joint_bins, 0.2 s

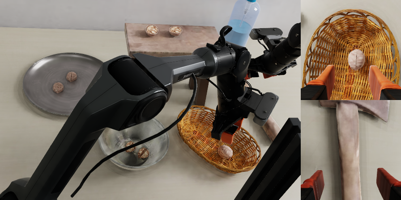R joints -9 110 -72 7 36 -11, 438 -281 91, 42 7 -91, 16 -99 -1, 66. L joints -58 125 -106 -18 65 79, 214 -137 99, -10 -30 -95, -77 63 -11, 43. Camera -263 201 704, 68 -18 -71, -11 -98 14

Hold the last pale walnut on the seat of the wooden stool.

128 128 128 128 128 128 169 129 138 124 125 129 134 109
